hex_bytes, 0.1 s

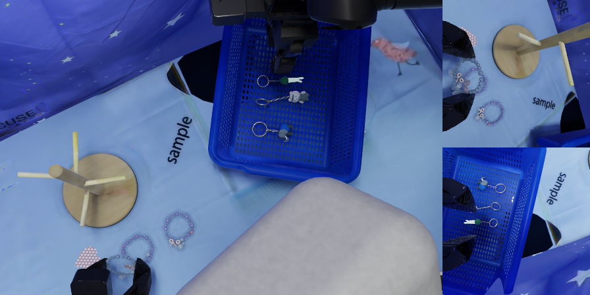R 90 860 336, -11 99 -1, -11 0 99, 36. L -170 932 -14, 0 79 61, 100 0 0, 50. Camera 1012, 0 98 20, 100 0 0

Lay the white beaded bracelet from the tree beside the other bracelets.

8008008008008008009C27B88518128167307F9AD3
